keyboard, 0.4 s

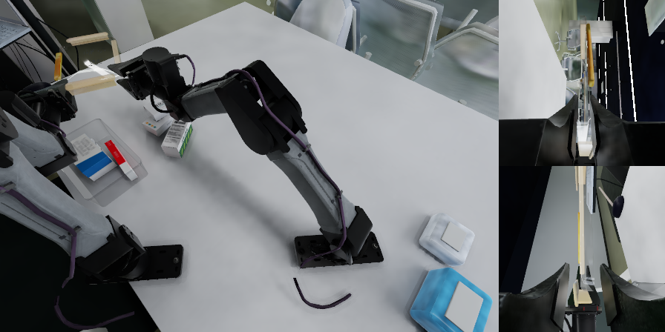R -346 375 522, -78 4 62, 3 100 -2, 39. L -471 379 470, -37 2 93, -1 -100 2, 14. Camera 552, 2 85 53, 100 -3 0

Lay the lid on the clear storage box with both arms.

R> d2 r3 s9 x39 L> d1 r2 s8 x14
